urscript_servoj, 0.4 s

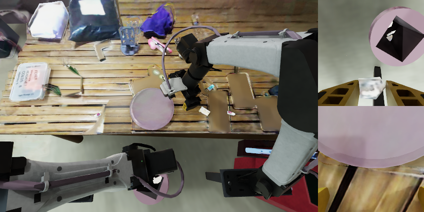R joints 27 120 79 -49 -19 -87, 311 -88 485, -15 30 -94, 91 41 -1, 93. L joints -79 104 45 -29 0 4, 54 48 439, 1 -3 -100, -99 -14 -1, 27. Camera 49 1 1037, 37 -2 -93, -3 -100 1
servoj([0.4732, 2.0970, 1.3793, -0.8541, -0.3365, -1.5200]) # right
rq_move(3) # right
servoj([-1.3741, 1.8109, 0.7777, -0.5068, 0.0059, 0.0622]) # left
rq_move(183) # left

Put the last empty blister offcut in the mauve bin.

rq_move(1) # right
servoj([-1.5299, 2.0752, 0.7750, -0.2908, 0.0101, -0.0227]) # left
rq_move(188) # left
